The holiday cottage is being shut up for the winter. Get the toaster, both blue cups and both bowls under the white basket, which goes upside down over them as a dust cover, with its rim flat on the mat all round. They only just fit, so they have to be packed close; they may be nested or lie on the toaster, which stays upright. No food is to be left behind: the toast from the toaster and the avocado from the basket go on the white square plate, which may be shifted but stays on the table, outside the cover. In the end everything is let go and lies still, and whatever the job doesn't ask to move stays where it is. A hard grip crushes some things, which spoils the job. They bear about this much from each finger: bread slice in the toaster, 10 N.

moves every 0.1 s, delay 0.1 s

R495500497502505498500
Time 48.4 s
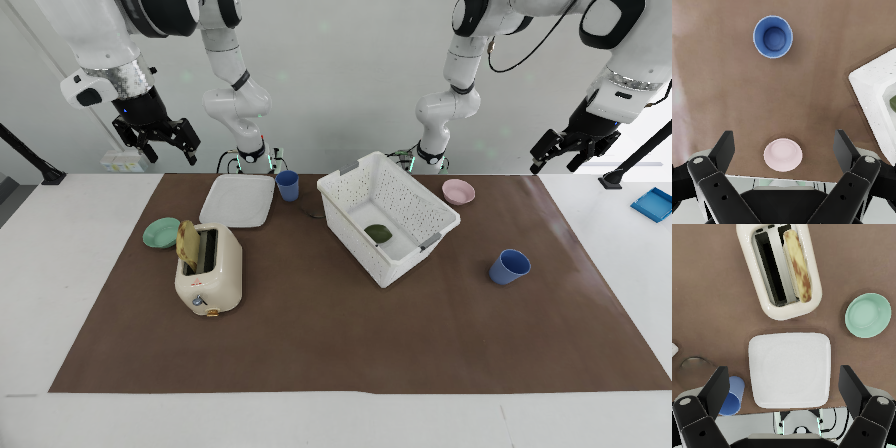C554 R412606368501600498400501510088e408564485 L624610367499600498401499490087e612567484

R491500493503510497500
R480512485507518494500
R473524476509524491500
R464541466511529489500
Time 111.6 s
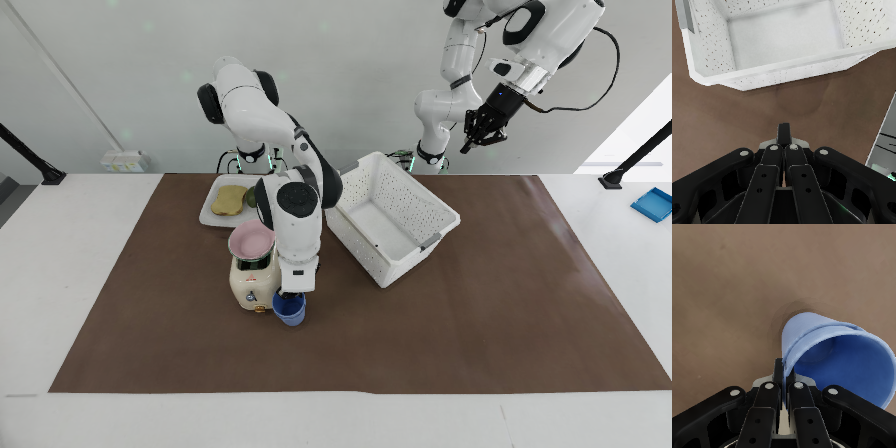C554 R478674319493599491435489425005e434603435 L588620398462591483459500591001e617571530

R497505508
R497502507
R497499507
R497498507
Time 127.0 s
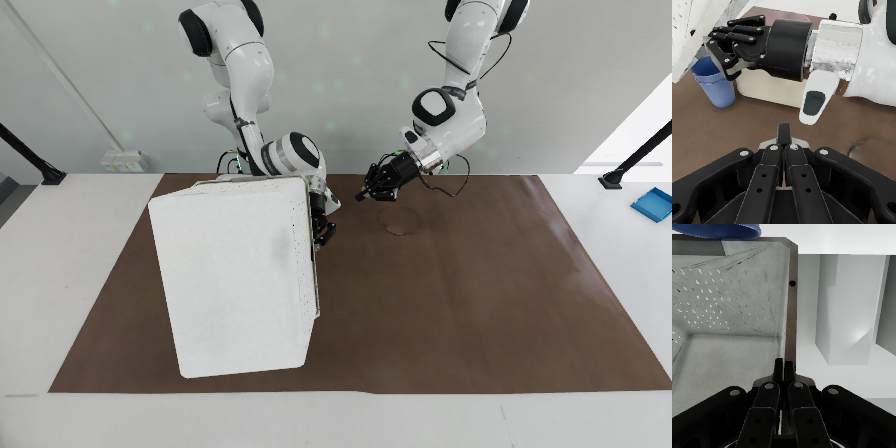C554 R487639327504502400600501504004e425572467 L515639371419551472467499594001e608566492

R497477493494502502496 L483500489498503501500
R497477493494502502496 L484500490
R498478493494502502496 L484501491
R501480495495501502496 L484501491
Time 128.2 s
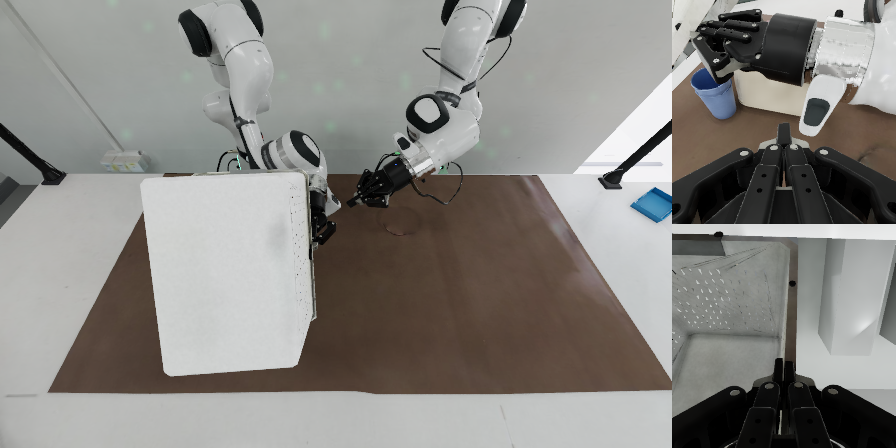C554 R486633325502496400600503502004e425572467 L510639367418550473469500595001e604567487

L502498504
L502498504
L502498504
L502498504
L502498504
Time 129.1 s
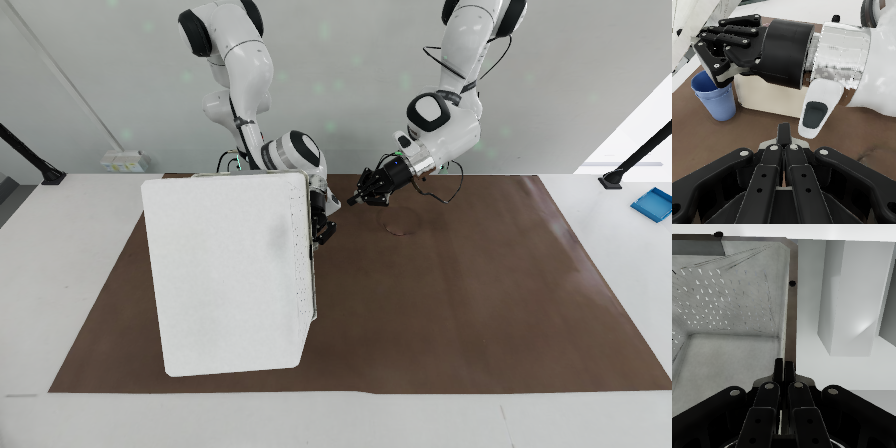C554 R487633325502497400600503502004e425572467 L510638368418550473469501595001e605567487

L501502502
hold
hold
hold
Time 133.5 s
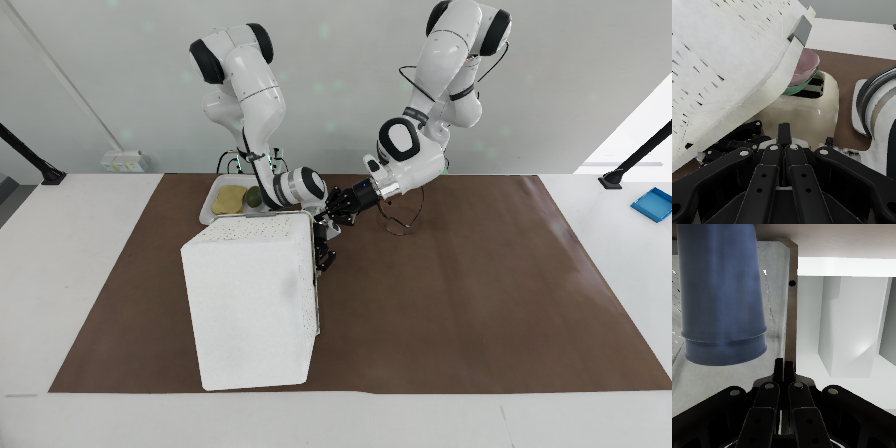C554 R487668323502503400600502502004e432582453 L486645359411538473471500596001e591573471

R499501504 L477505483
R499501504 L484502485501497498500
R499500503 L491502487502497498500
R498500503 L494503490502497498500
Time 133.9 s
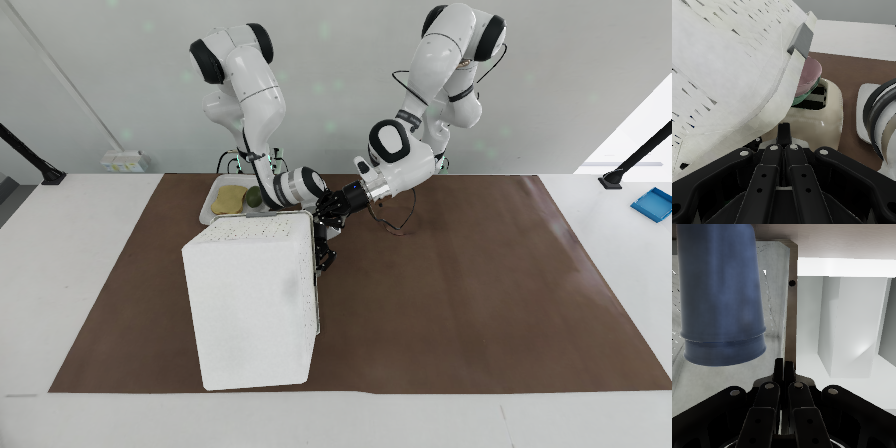C554 R487668324502503400600502502004e432582453 L482645357411537472471501596001e588575469

R498500503500500501522 L496506492502498498500
R498500503500500501522 L496507492502498498500
R498500503500500500521 L496507492502498498500
R498501503501500500509 L496507492502498498500
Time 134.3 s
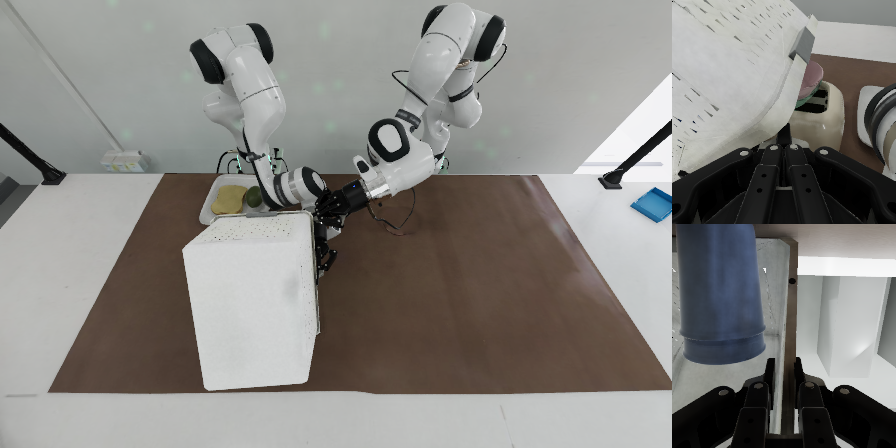C554 R487668324502503400600503502022e432582453 L481644357412537472470501595001e588575469

R498501502 L496507493
R498501502 L497506494
R498501501 L499504496
R499502500 L501501497
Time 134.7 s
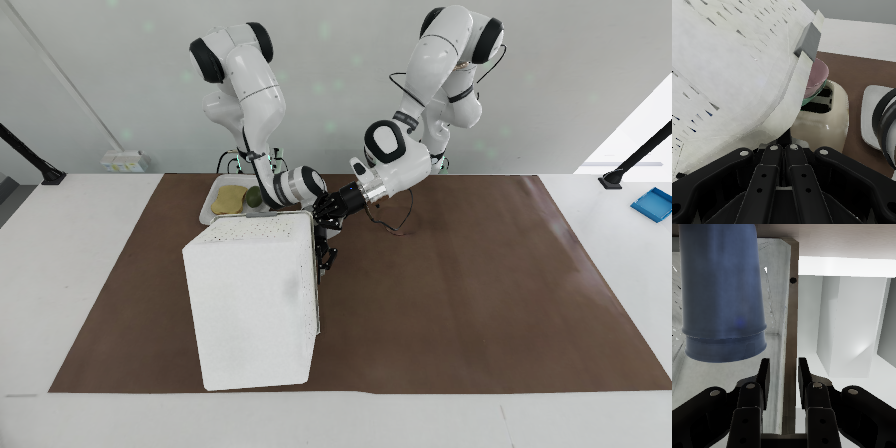C554 R487667324502503400600503502026e432582453 L480646355413539471468500595001e587576468

L502499499
L502499501
L502499502
R499501506 L501499502
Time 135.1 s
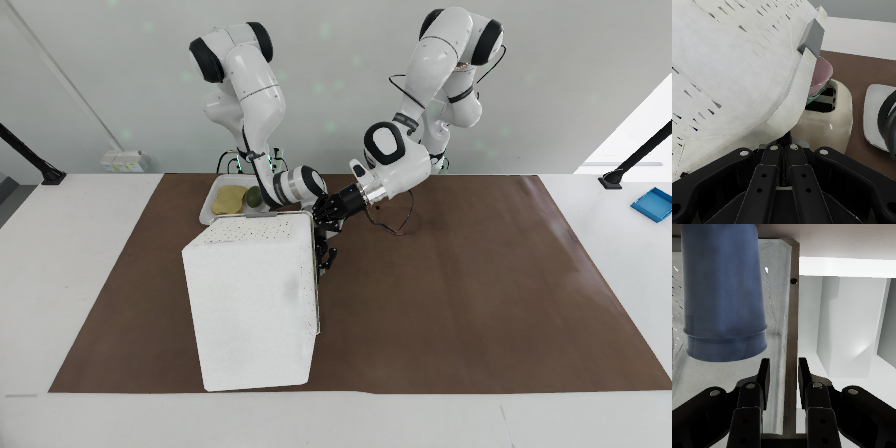C554 R487668325502503400600503502026e432582454 L480646354413539471468500595001e587576467

R498500513 L501499503
R498499523 L501499503
R498497531 L501499502
R498495540 L501499502
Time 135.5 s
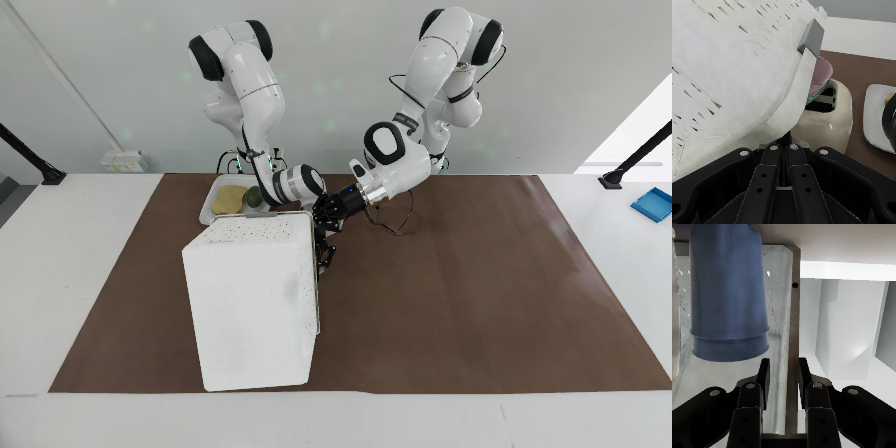C554 R486668327503504400600504503026e431580455 L480646354413539471468500595001e587576467

R496493547 L501499502
R494493557499502498500 L501499502
R493492565499502497500 L501499502
R492492571499502497500 L501499502
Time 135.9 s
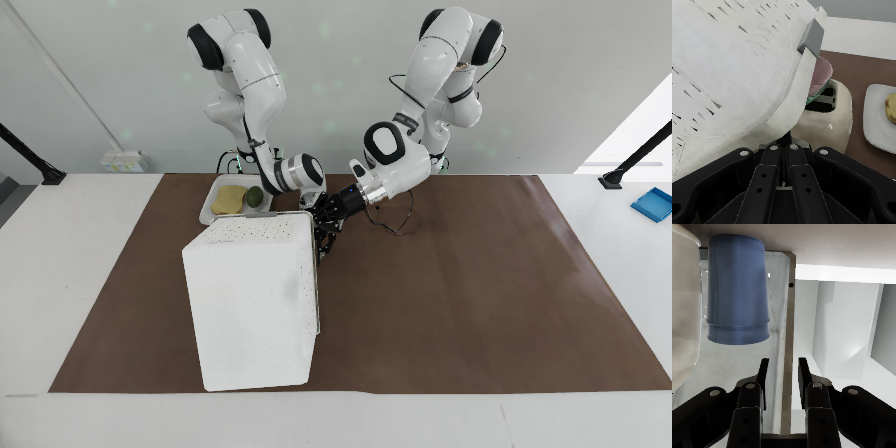C554 R486668340504505400600505504026e430576462 L480646354413539471468500595001e587576467

R491491573499502498500 L501499502
R490490573498502498500 L501499502
R490489573498502498500 L501499502
R487487571500502498500 L501499502
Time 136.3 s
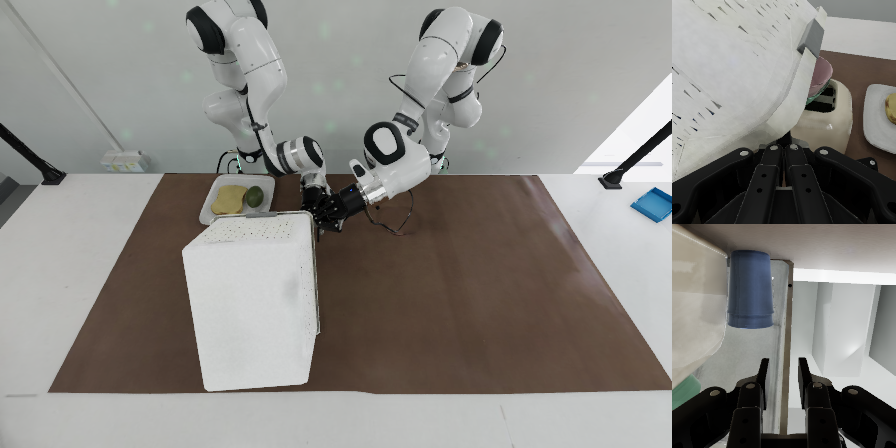C554 R485668363504505400600504504026e427570476 L480646354413539471468500595001e587576467

R484484570502502498500 L501499502
R473476562509501498500 L501500502
R464469556516501499500 L501500502
R454460546524501501500 L501501502
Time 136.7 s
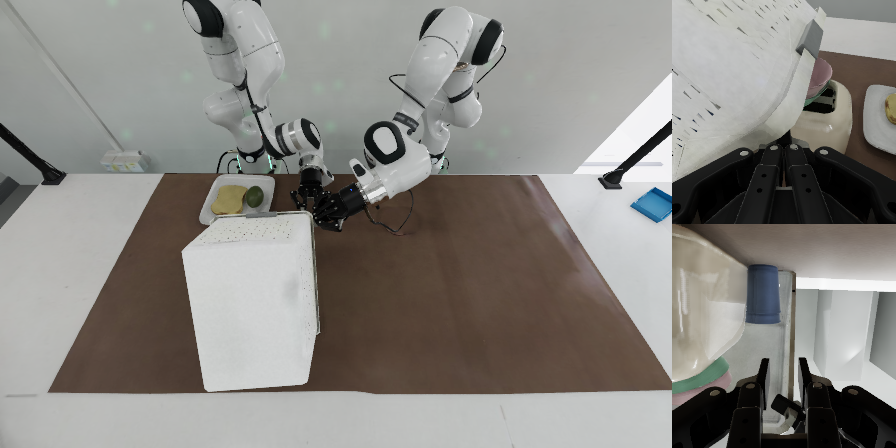C554 R480667381503516401600503504026e418566493 L480645354413539471468500595001e587576467

R447451539527501502500 L501501502
R447450532526501501500 L501501502
R450454528524500500500
R462466522518500500500
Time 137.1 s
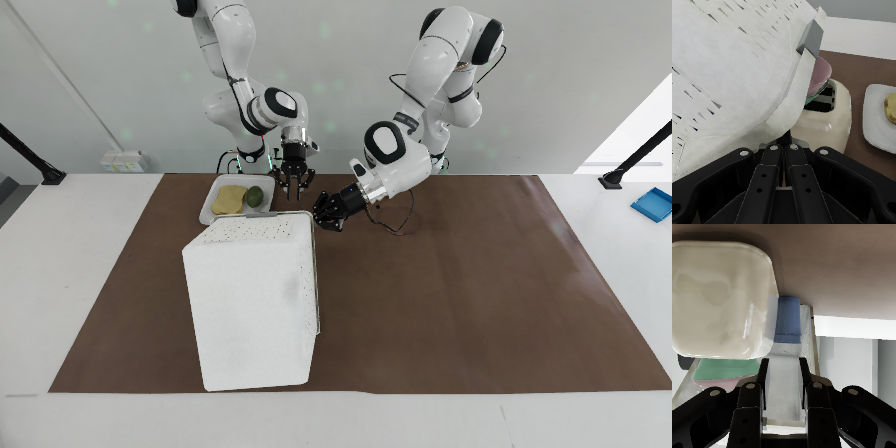C554 R467657390501543410600505504026e402565516 L480646355413539471468500595001e587576467

R471477517513500500500
R482488510508500500500
R489495505504501500500
R495498502
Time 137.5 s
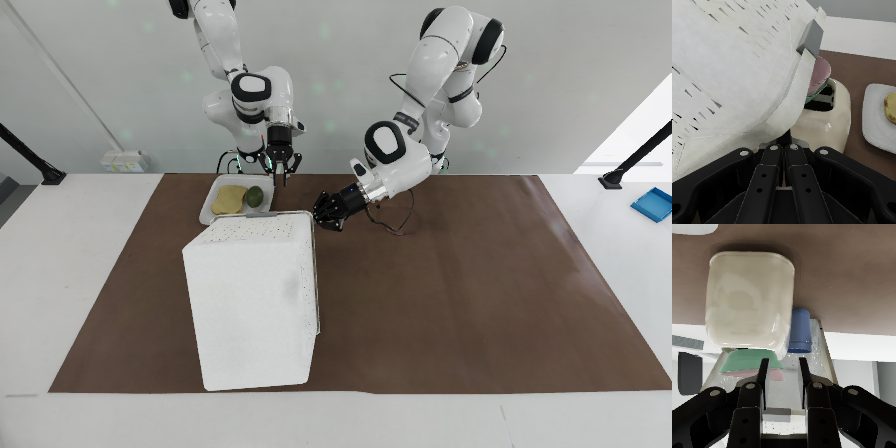C554 R459650395502555416600504505026e392571530 L481646355413540471468500595001e587576467

R498498500
R498497499
R498497499
R499497499
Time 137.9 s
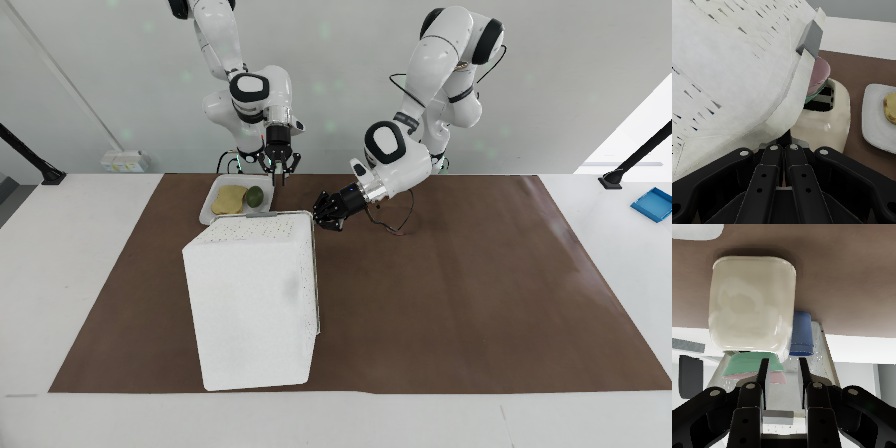C554 R458650396502556417600504505026e391571531 L481646355413539471469500595001e587576467

R499496499
R499496499
R499496499
R499497499
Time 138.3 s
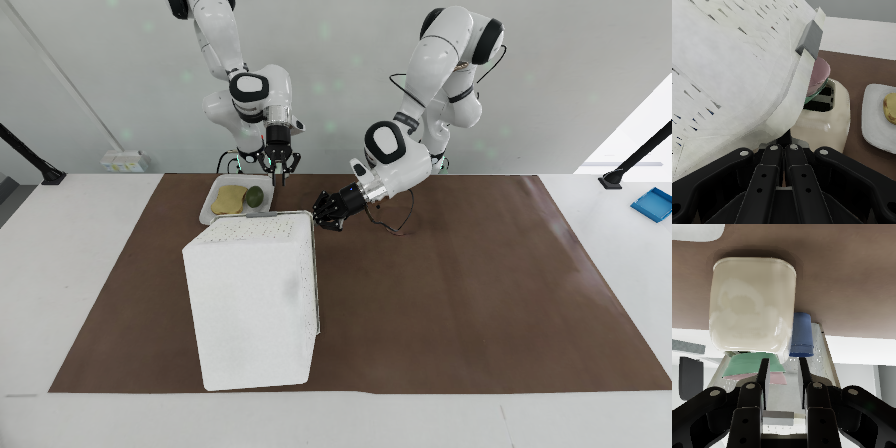C554 R458650396502556417600504505026e391571531 L480646355413539471469500595001e587576467

R499498499
hold
hold
hold
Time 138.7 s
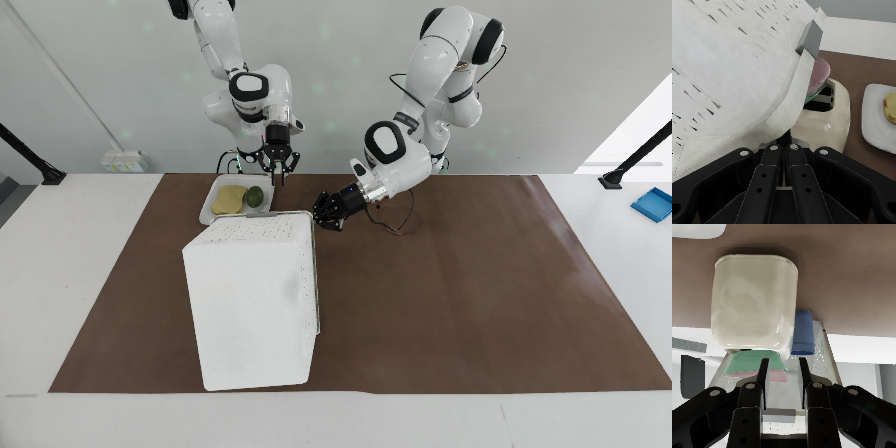C554 R458650396501556417600504504026e391571531 L481646355413539471469500595001e587576467

hold
L500506504
L499511509500501500500
L498521517500502501500
L497527524499503501500
L497531527499503502500
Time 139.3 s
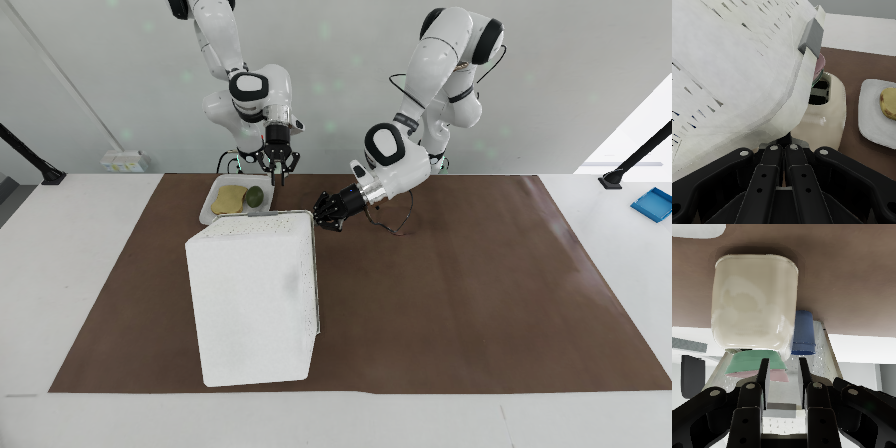C554 R458650396501556417600504504026e391571531 L480651358412540474471500596001e587576467

L498532527499502502500
L498532525499502503500
L498531523499502503500
L498532520499502503500
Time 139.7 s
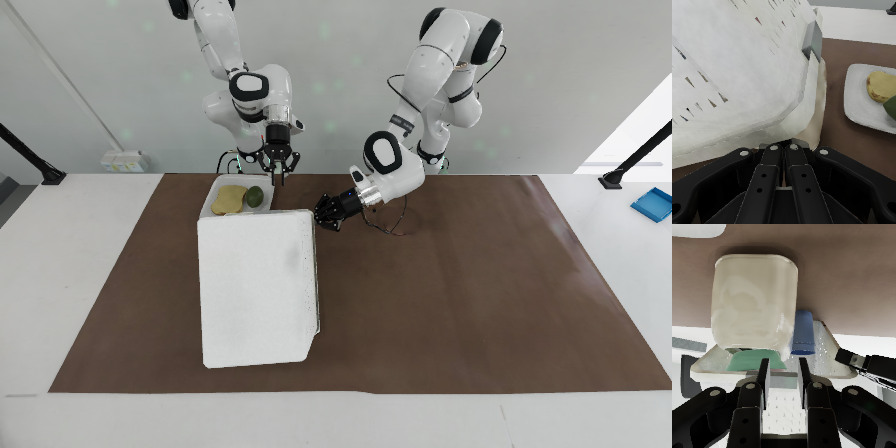C554 R458650396501556417600504504026e391571531 L480660366411539477475500597001e587576468

L497533518
L496535514499501503500
L494538512499502502500
L494540509499502503500
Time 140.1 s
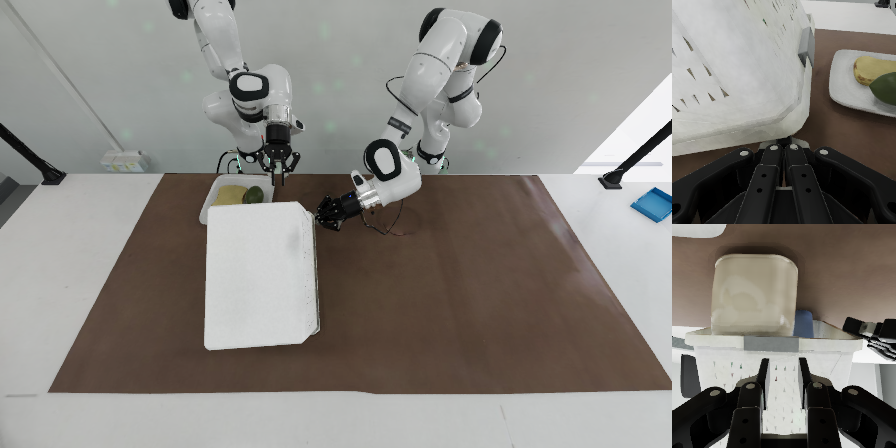C554 R458650396501556417600504504026e391571531 L480670374410538480478500598001e586576467

L493541506499501503500
L493538503499501503500
L493535501
L493527498
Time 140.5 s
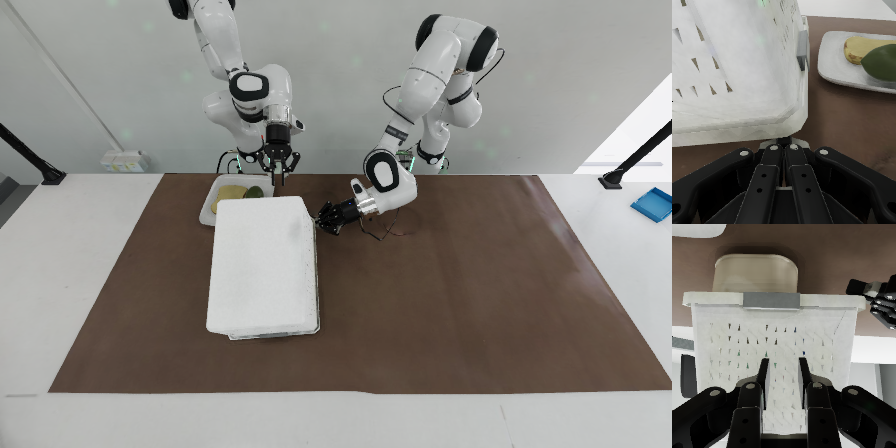C554 R458650396501556417600504504026e391571531 L480684379409538484483499598001e583579463

L494520495499499503500
L494516494499499503500
L494514493499499503500
L494513493499499503500
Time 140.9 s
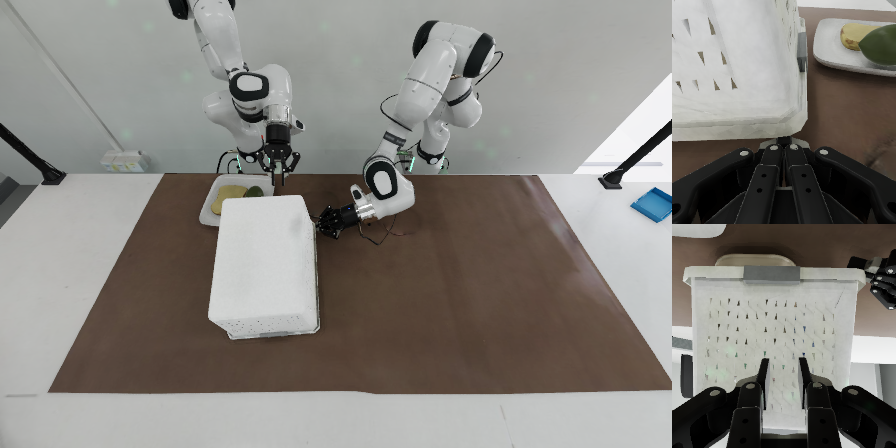C554 R458650396501556417600504504026e391571531 L480690380408537486484499599001e582582460

L493514493499499503500
L493510492499498502500
L493506491499498502500
L496502491498498502500
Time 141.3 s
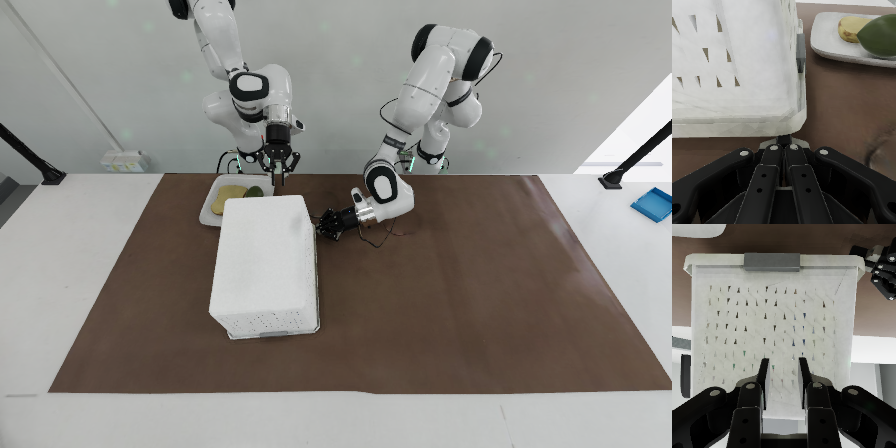C554 R458650396501556417600504504026e391571531 L480693381408537487485499599001e581583459

L500500491498498502500
L504500492498498502500
L508500493499498502500
L511499495499498502500
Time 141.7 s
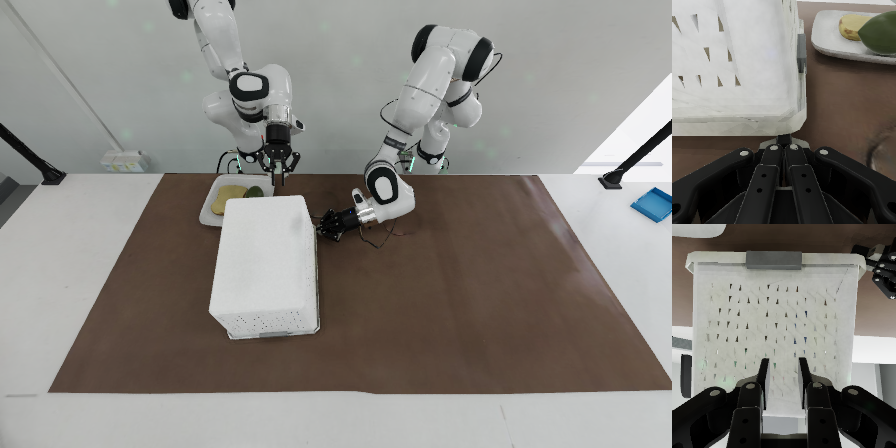C554 R458650396501556417600504504026e391571531 L482693381408537486485499599001e581583458

L512498497499498502500
L514497499498498502500
L516495500498498502500
L526491502498499502500
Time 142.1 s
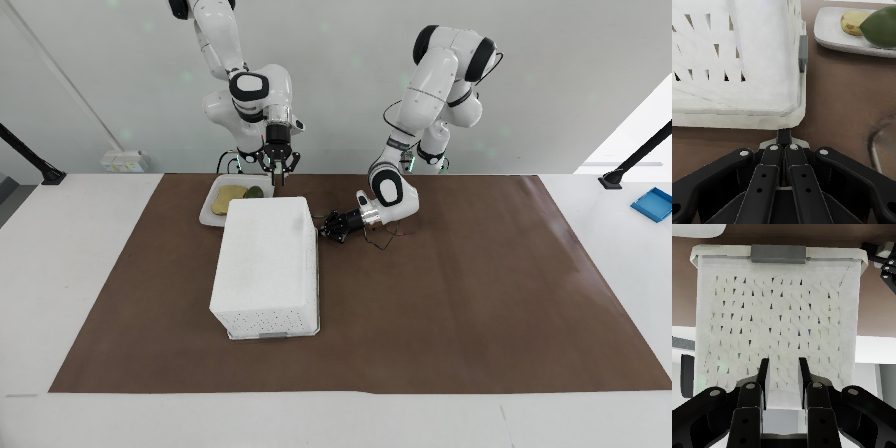C554 R458650396501556417600504504026e391571531 L485695381408537486484498599001e583583458

L535488503
L544478505
L549469509
L549458510499500500540
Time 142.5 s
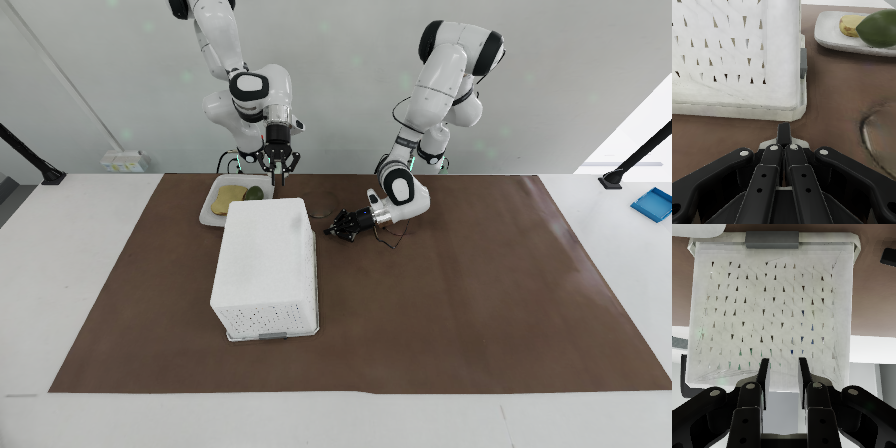C554 R458650396501556417600504504026e391571531 L494692381407535485484499599001e587579461

L547451512500499500540
L538455511501499500540
L530463511501499500532
L518477508501499500520
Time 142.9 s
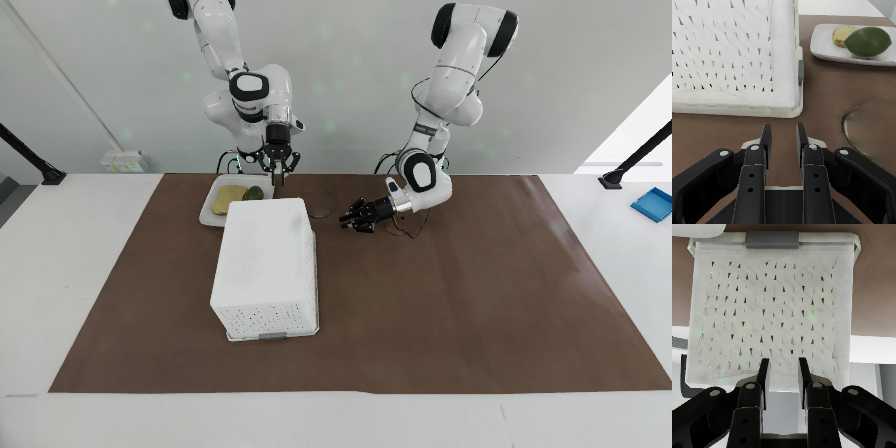C554 R458650396501556417600504504026e391571531 L508678383407534484484501599038e596572471

L509489505502499499508
L504497502
L502500499
L501501498
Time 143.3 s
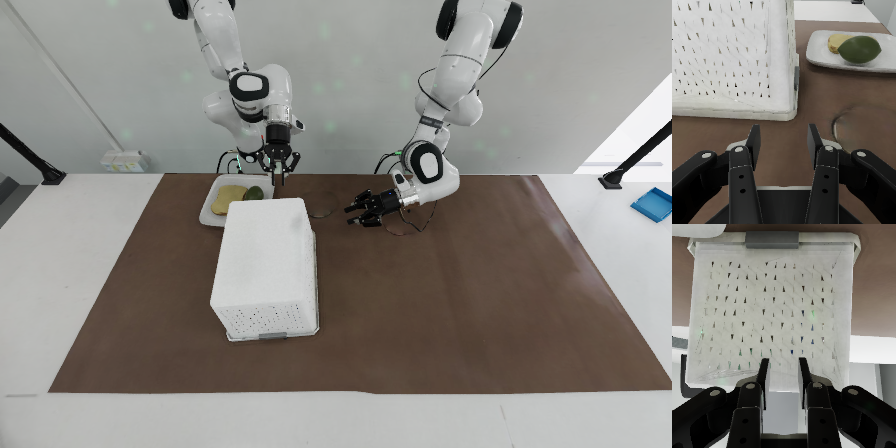C554 R458650396501556417600504504026e391571531 L510675385407534484484501599046e599570475

L501500497
L501500497
L501500497
L500499497
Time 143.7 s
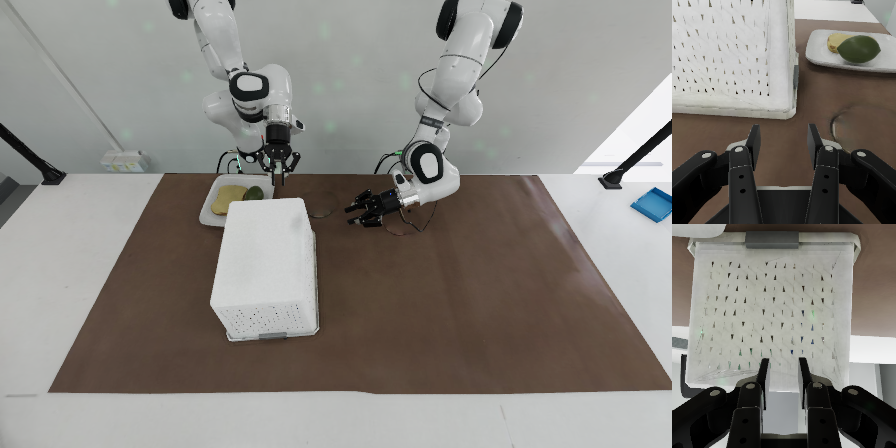C554 R458650396501556417600504504026e391571531 L510676385408535485483499599046e599570475

L499499497
L499499498
L498499498
L498499498
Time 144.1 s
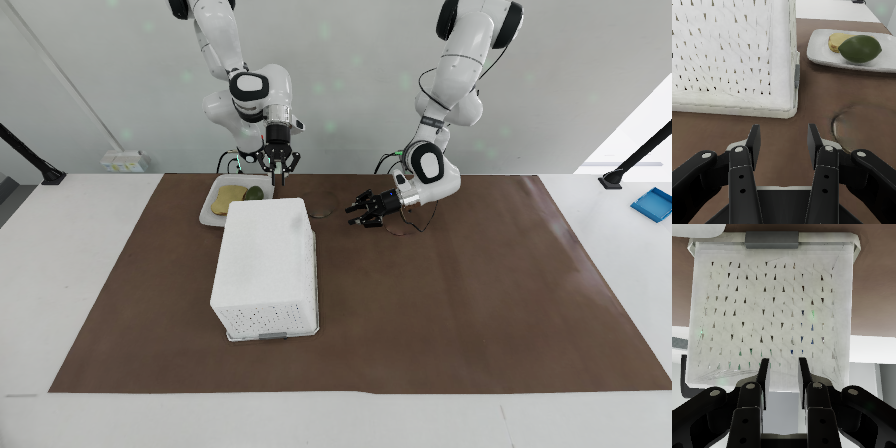C554 R458650396501556417600504504026e391571531 L511675385408535484483499599046e599570475

L498500499
hold
hold
hold
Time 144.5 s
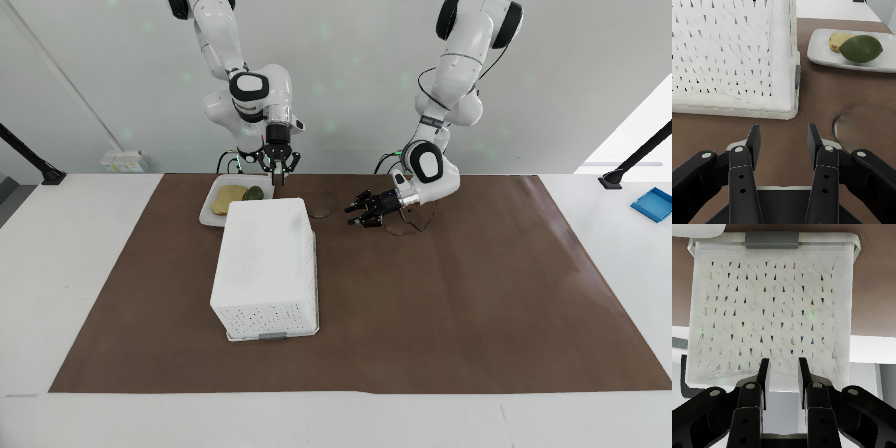C554 R458650396501556417600504504026e391571531 L510675384408536484483500599046e599570475

hold
hold
hold
hold
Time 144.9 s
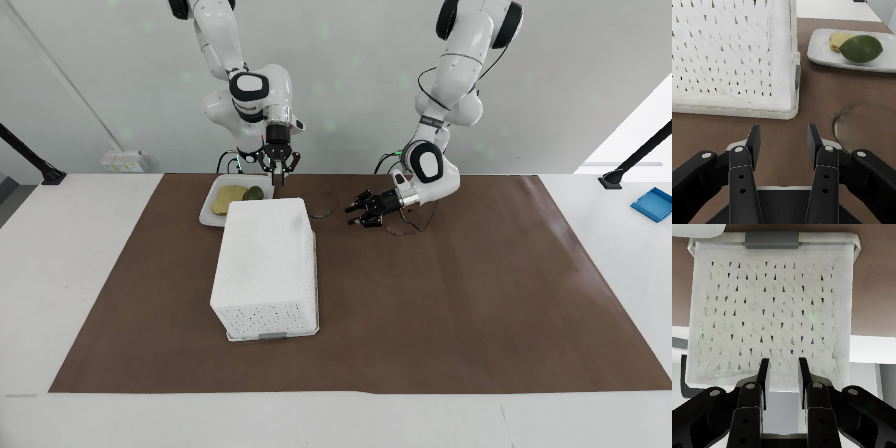C554 R458650396501556417600504504026e391571531 L510675384408536484483500599046e599570475

hold
hold
hold
hold
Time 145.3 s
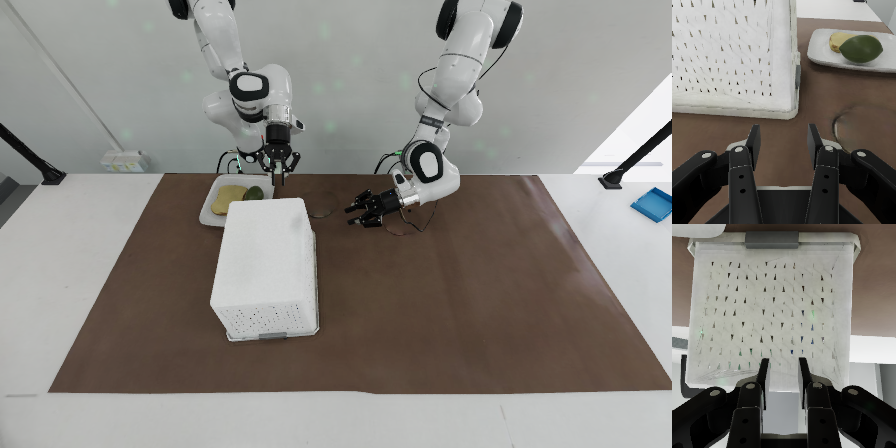C554 R458650396501556417600504504026e391571531 L510675384408536484483500599046e599570475

hold
hold
hold
hold
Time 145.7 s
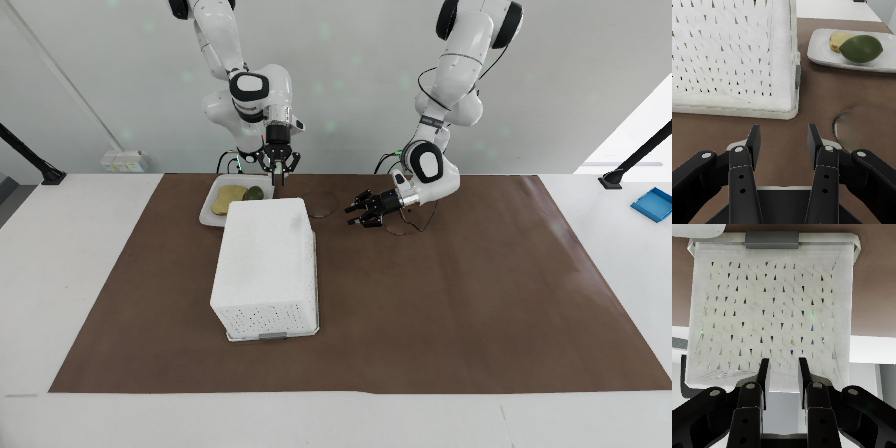C554 R458650396501556417600504504026e391571531 L510675384408536484483500599046e599570475

done
